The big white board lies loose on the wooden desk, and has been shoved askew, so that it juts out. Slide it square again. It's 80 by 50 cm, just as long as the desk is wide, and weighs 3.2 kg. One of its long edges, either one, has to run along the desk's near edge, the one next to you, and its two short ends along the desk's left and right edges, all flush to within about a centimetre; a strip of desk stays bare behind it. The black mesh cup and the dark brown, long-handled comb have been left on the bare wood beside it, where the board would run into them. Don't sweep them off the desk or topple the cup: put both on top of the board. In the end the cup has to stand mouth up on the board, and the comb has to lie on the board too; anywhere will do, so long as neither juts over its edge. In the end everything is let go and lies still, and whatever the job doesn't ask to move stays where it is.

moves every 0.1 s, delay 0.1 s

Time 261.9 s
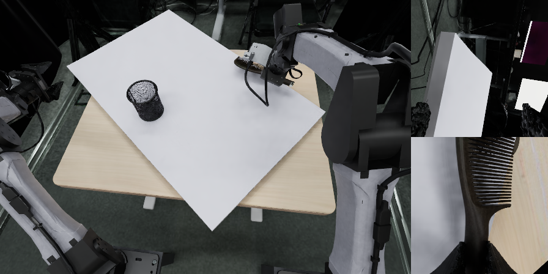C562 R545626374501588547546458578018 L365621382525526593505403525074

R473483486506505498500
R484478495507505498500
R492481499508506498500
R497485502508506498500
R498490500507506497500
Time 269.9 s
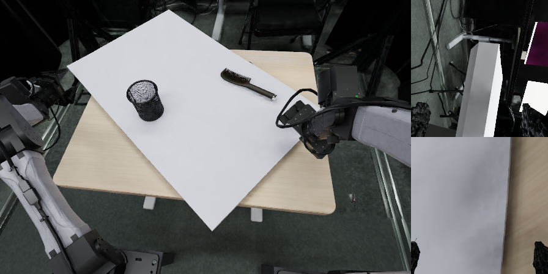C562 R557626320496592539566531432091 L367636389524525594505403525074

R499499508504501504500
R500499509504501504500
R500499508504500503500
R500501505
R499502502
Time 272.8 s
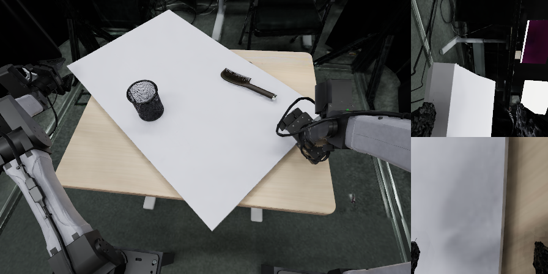C562 R557633320493591540564535432091 L366629397523522595510402520063

R493500514 L513528509494500494484
R491496516 L515523507495501494482
R489493519503500500500 L517520506497502495482
R490490520504500499500 L518518505497502495482
R492490519505500500500 L519515506498503496482
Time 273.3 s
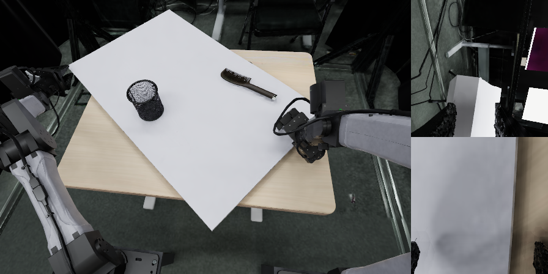C562 R555636322493591540563535431091 L364634398520525595508403524030

R494490517506499500500 L519513506499504496483
R495489519507499500500 L520512506500504496487
R493489520508498501500 L520509506500505497490
R491489521508498501500 L520507506500505497495
R490489520508498502500 L520509505500505497500
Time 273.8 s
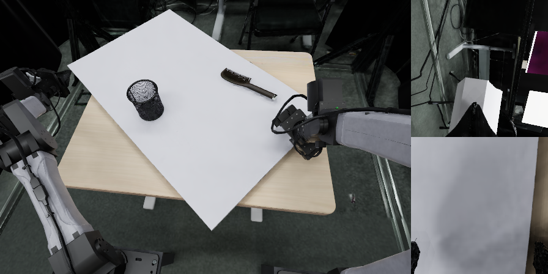C562 R554635325492590543563538432091 L363635398519526595506403525000

R491490517506498501500 L520510505500505497500
R493490515505498501500 L520509505500505498500
R493490514505498501500 L519508504500505498500
R493490514505498501500 L518508503499505498500
R493490514505498501500 L518508503499505498500
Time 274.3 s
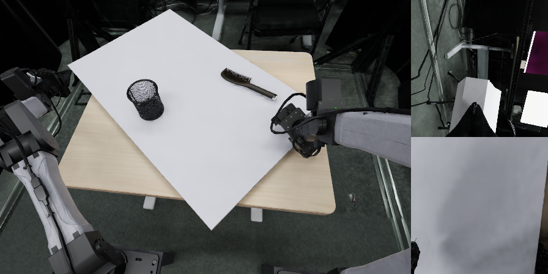C562 R553635326492589544563539433091 L363635398519525595506403524000

R493490514505498501500 L518509503499505498500
R493490514505498501500 L518508503499505498500
R494490514505498501500 L518508503498505498500
R494490513505498501500 L517508502498505498500
R494490513505498501500 L516508502498504498500
R494491513505499501500 L515509502498504498500
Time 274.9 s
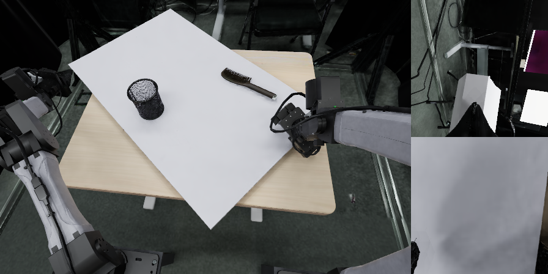C562 R553635326492590544564538433091 L364635399520525595506403524000

R494491512506499501500 L514509501498504498500
R495490512506499501500 L513508501498504498500
R495490512506499501500 L513508501498504498500
R495491512506499502500 L513508501498504498500
R495491512506499502500 L512509500498503498500
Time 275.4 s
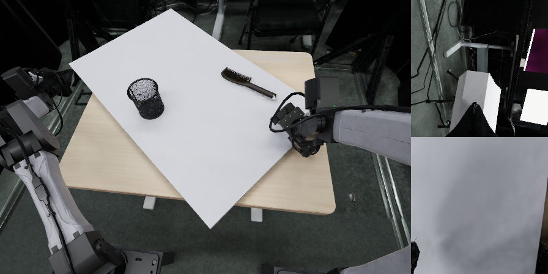C562 R553635326492590543564538433091 L365635399520524595506403524000

R495491512505499502500 L512508500498503498500
R495491512505499502500 L503505497500504498540
R495491511505499502500 L493503494503504498540
R495491511505498502500 L491501494504505497540
R496491511505498502500 L487500493504505497523
R496491510505498502500 L479495491503500498514
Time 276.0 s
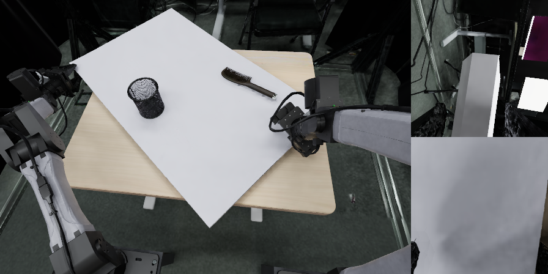C562 R553634326492590544564538433091 L371637401530521593505402520054

R496491510505499502500 L468491488502496500500
R496491511505499502500 L468491491501492500500
R496491510505499502500 L471492495501491501500
R496491510505498502500 L475493499501490502500
R496491511505498502500 L477493501501490502500
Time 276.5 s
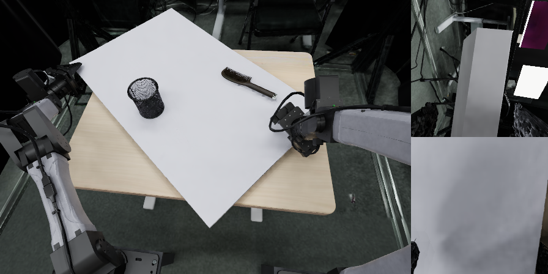C562 R553634326492590544564538433091 L375638401538519591503402519062

R496491511505498502500 L476494501501489503500
R496491511505499502500 L470494500501488503500
R496491511505499502500 L464495498501487504500
R496491510505499502500 L461495497502486504500
R496491510505498502500 L464495499502486504500
